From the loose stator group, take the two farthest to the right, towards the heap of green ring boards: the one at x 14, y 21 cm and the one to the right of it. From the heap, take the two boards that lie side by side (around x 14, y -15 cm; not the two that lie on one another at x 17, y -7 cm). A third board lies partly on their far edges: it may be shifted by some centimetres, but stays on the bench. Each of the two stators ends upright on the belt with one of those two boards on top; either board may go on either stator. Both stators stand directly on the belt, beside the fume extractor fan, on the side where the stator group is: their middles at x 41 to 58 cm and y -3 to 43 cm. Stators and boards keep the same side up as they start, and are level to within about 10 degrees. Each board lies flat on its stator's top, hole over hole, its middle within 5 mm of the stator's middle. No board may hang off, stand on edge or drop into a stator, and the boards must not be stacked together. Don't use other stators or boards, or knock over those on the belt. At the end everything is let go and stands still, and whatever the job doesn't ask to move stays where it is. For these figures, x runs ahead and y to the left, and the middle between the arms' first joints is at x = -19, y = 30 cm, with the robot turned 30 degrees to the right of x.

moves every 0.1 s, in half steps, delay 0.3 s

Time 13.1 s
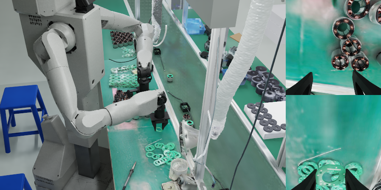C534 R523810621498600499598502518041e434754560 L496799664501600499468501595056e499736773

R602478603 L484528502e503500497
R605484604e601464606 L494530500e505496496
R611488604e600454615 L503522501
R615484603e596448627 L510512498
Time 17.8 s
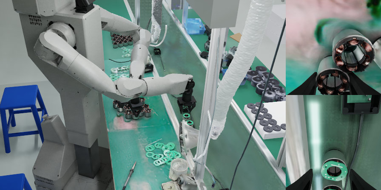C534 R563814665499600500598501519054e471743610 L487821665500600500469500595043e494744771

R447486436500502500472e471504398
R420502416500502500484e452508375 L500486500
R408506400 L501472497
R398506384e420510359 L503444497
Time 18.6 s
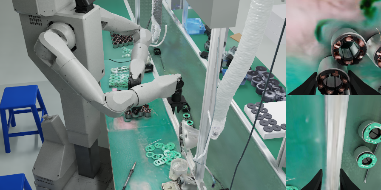C534 R543806644501600500598499519025e459744576 L486813664499600501470498595043e496742771

R379510329e367478353 L548474510500486500490
R383512315e358470358 L575490513499480498490
R386512306e352464365 L599502519499476498490
R391512297e349460374 L622510525501470497490
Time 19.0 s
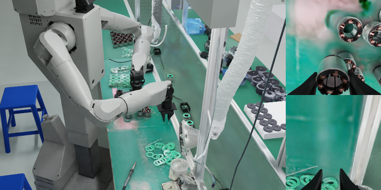C534 R529807627501600500598499518025e445743558 L492803664499600500466500594043e498738772

R393514292e346456384 L633510530502466499490
R407518311e360462404 L637510526499466498490
R418524330e375466422 L637510526499466498490
R438536372e407480449 L636512527499466498490
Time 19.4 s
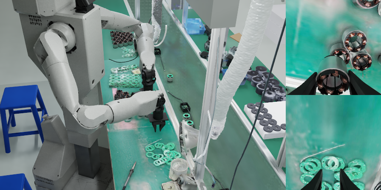C534 R516810606500600500598500519025e429739543 L513805668499600501448499586043e499735774

R456544414e442494475 L635512525500466500490
R479540465 L627510521500470500490
R499530503 L616508515499472498490
R505518513 L593516510499484498490
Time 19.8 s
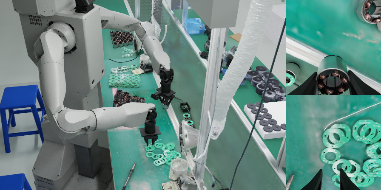C534 R505815582500600499598501517025e415736534 L540808675500600501429499571043e500734773

R505514507 L569526507497494499490
R504506499 L545542500
R501504497 L530554500
L514550497
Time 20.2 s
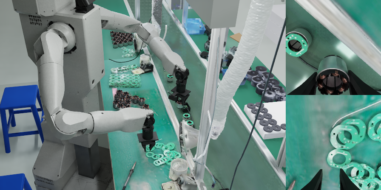C534 R505819583500600500598500518025e412737534 L559812679501600502421499562043e503735768

L501544497
L498524501
L498510501e494512496
L503498497e495508498
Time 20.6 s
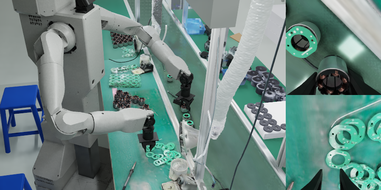C534 R505820583500600500598500518025e412737534 L563821678501600501421500561043e503738764

L505496496
hold
hold
hold
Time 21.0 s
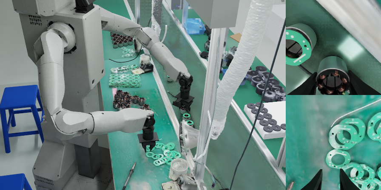C534 R505820583500600500598500518025e412737534 L563822678500600500421500561043e502740764

R498508501 L500504500
R496516501 L501508502
R494524502 L500514500
R492530503 L501516497
R496528501 L501516497
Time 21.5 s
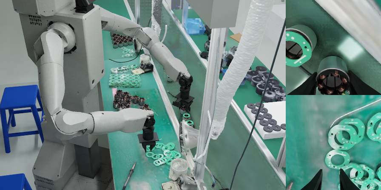C534 R505821583500600500598500517025e412738534 L562823678500600500421500561043e502740763

R498524501 L499514498
R500518500 L499510498
R500514500 L500510500
R491508499 L500506500500500500515
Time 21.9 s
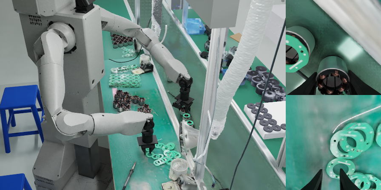C534 R504826583500600500598500518025e412740535 L562825678500600500421500561043e501741763

R482506498 L500504500500500500515
R464506496 L500486500500500500514
R449508495 L499470498
R442508492 L501440504
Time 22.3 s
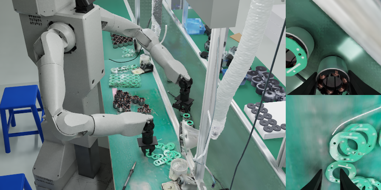C534 R504827583500600500598500518026e411740535 L562826678500600500421500561053e501741763

R443508491498502507500 L501416504
R457508493 L502418523
R470506494 L497432537
R482496496 L482458562
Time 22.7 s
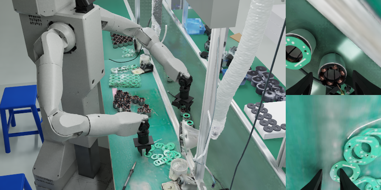C534 R498827583503600500598497519026e407739534 L561817678499600500422499563056e502738765

R489486498 L472474581
R501478497 L464490605
R507482495 L473500578
R516476498 L472502587e457482567
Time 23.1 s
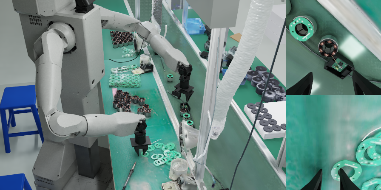C534 R495827583500600500598500518026e405738533 L560805686501600499422501562056e500732775

R511482500 L479500553e469492543
R517486500501500497529 L466500570
R513492500501500497529 L471508560
R516494503500500500518 L467502583
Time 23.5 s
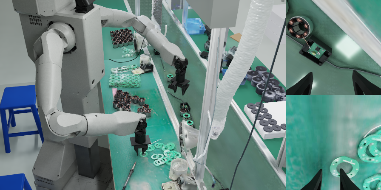C534 R495825582499600499598501518026e405738532 L555803701501600499421501561056e493727788

R514494503 L477500560
R514500503 L470498569
R508506499 L469498588
R503506497 L467498578
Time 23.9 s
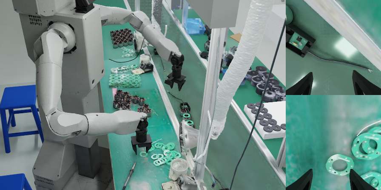C534 R497824583500600500598500518055e406738533 L551804714501600500421500561056e487722797

Re496508506 L477500570
Re495508504 L493500532
L495502504
L495502493
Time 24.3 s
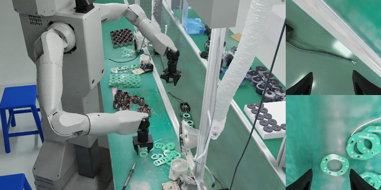C534 R499824583500600500598500518055e408738533 L546803729500600501421499561056e481715805

L495502493
L496502495
L497502497
hold
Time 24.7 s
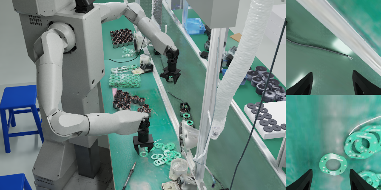C534 R499824583500600500598500518055e407739534 L546803729501600501421500561056e479713807

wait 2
R501502504
R502506506
R505510507
R505514507
R501518504
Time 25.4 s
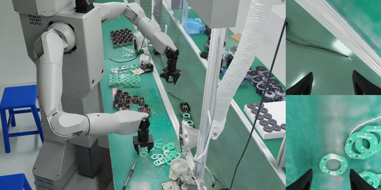C534 R499824584500600500598500518055e407739534 L546803729500600501421500561056e479713807

R499518503
R498516501
R500510500
R502506499500500500460
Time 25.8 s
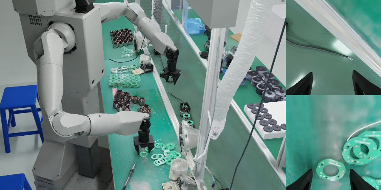C534 R499827585499600500598501518055e408740535 L546803729500600501421500561056e479713807

R502506499500500500460
R502506499499500498460
R503506501499500498460
R503506501501500497460
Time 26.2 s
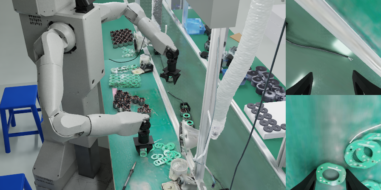C534 R499827584498600500598502518042e408741535 L546803729500600501421500561056e479713807

R503492501
R503478501
R505452502
R507434506
R519434512
